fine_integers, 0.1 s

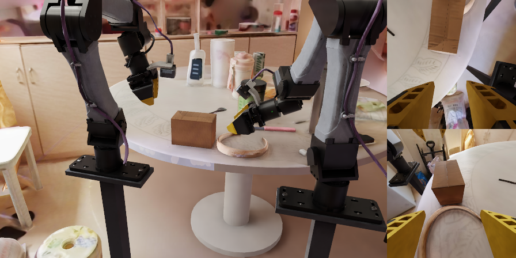R 250 -17 78, 1 89 -45, 100 -5 -7, 93. L 205 223 145, 10 -32 -94, -98 -22 -3, 50. Camera -597 -137 430, 88 26 -41, 28 -96 0
25015,-1690,7829,-16035,-14676,-9153,9300,20515,22286,14462,22804,-18370,4192,4996

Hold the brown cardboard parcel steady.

24541,-146,7930,-14704,-15170,-9453,9300,19711,21669,14255,22282,-18274,4108,4926
